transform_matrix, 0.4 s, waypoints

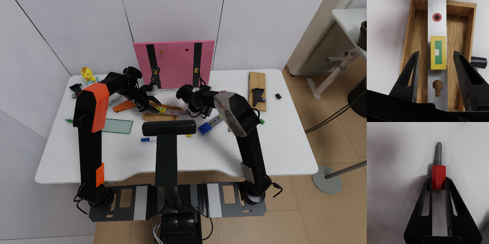R 375 -145 16, 48 -27 -83, -49 -87 -1, 14. L 355 69 69, -9 -72 -69, -99 13 0, 40. Camera -147 -32 806, 49 -1 -87, -5 -100 -1
right matrix: 0.723 -0.492 0.485 0.375 -0.412 -0.870 -0.269 -0.145 0.555 -0.005 -0.832 0.016; gripper: 0.014
left matrix: -0.090 -0.992 -0.088 0.355 -0.687 0.125 -0.716 0.069 0.721 -0.004 -0.692 0.069; gripper: 0.040

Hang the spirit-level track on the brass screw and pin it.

right matrix: 0.723 -0.493 0.483 0.375 -0.412 -0.870 -0.271 -0.145 0.554 -0.003 -0.832 0.016; gripper: 0.003
left matrix: -0.093 -0.991 -0.099 0.351 -0.692 0.135 -0.709 0.057 0.716 0.003 -0.698 0.057; gripper: 0.032
